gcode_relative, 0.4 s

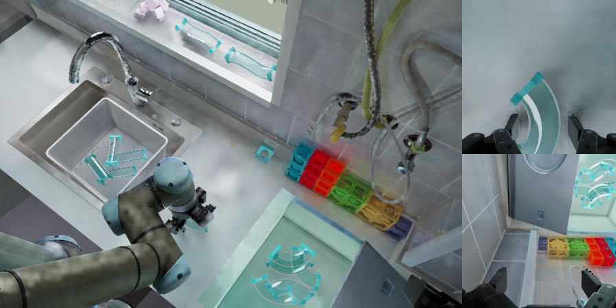R 377 -285 628, 48 -3 -87, 1 100 -3, 88. L 342 216 220, 1 -1 -100, -100 8 -1, 61. Camera 166 -47 1156, 39 27 -88, 56 -83 0

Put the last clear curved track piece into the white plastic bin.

T2 G91 G1 X0.0 Y0.0 Z-0.3 A0.0 B0.0 C0.0 S57.6
